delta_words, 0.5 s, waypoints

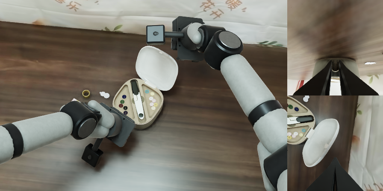R 79 985 589, -34 90 26, -1 -28 96, 0. L -54 1090 424, 26 89 36, -81 1 58, 14. Camera 1118, 0 91 42, 100 0 0

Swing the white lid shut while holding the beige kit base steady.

R left 10 down 2 near 13 tipaway 0 L down 5 near 1 tipaway 0 close 6
